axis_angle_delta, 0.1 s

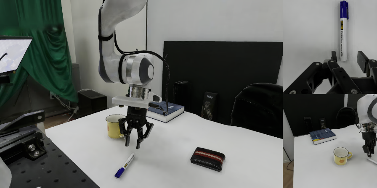R 461 181 59, -33 -14 -93, -37 93 -1, 42. Camera 46 -265 441, 69 67 -28, 69 -72 0

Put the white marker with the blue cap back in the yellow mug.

position: -0.4 0.0 0.5; rotation: 0.45 0.51 -0.73 0.5; gripper: 4.2
